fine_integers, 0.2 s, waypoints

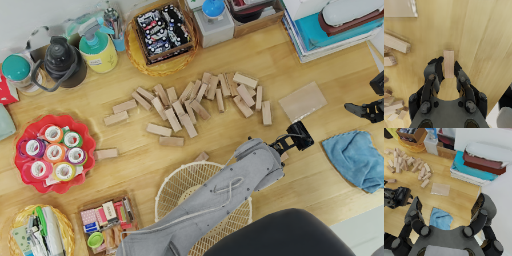R 350 -453 228, 80 21 -56, 26 -96 2, 121. L 294 -234 30, 4 -37 -93, -99 -11 0, 22. Camera 209 49 1275, 20 -9 -98, -41 -91 0
34958,-45341,22804,-26611,-3730,-14113,12060,29383,-23397,3037,21299,-18983,4107,2207

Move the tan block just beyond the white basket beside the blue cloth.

34954,-45344,22798,-26610,-3730,-14111,12060,29309,-23476,2262,21266,-19039,4091,828
